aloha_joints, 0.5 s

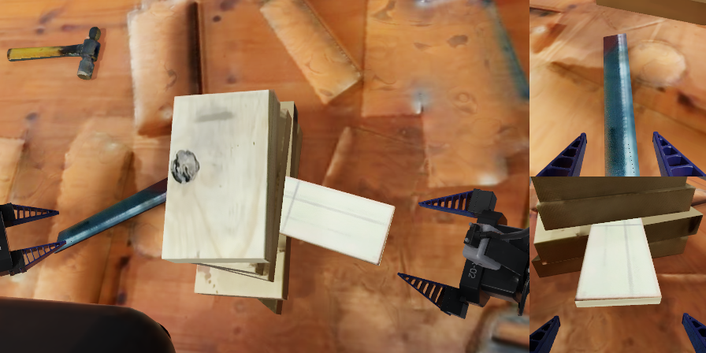R joints -42 -96 87 -98 -13 -56 -56, 276 -243 125, 26 90 -34, 96 -27 0, 102. L joints 6 77 -21 -73 -24 -65 31, 286 362 62, 37 -79 -48, -90 -43 1, 56. Camera 145 -209 891, 27 23 -94, 7 -97 -22
[0.100, 1.339, -0.361, -1.267, -0.416, -1.142, 0.538, 0.55, -0.733, -1.679, 1.521, -1.706, -0.233, -0.969, -0.975, 0.99]

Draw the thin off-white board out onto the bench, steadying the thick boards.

[-0.223, 1.631, -0.450, -1.724, -0.611, -1.031, 0.032, 0.53, -0.732, -1.679, 1.521, -1.705, -0.233, -0.970, -0.975, 1.00]
